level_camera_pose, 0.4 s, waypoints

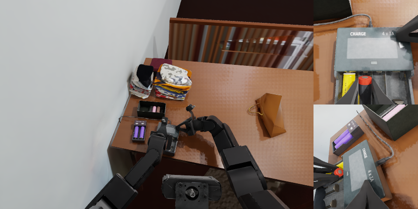R 99 826 525, -87 46 15, 41 53 74, 0. L 24 830 471, 16 79 60, 96 1 -27, 17. Camera 871, -1 77 63, 100 1 0
R525707381413546515541553574000 L506708368516579560596501473017

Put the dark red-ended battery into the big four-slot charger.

R526712379414549513543555572000 L507711370511589544597501474000
